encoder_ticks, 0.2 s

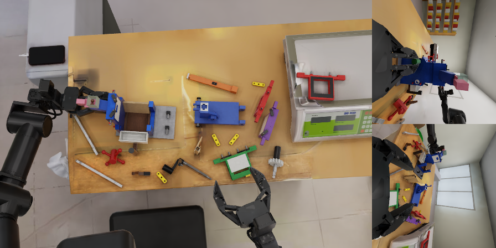R joints 81 -10 -55 -159 -50 6 26, 265 -318 167, 91 29 -29, 30 -95 -1, 103. L joints -51 24 -48 -46 48 -12 -86, 515 39 73, -12 -99 0, -99 12 5, 19. Camera 206 -187 1113, 21 -1 -98, -6 -100 0
2973,1937,1419,244,1476,2112,2349,103,1473,2321,1506,1530,2598,1909,1074,19

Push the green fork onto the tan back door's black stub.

2973,1937,1419,244,1476,2112,2349,103,1474,2319,1505,1525,2597,1912,1078,0
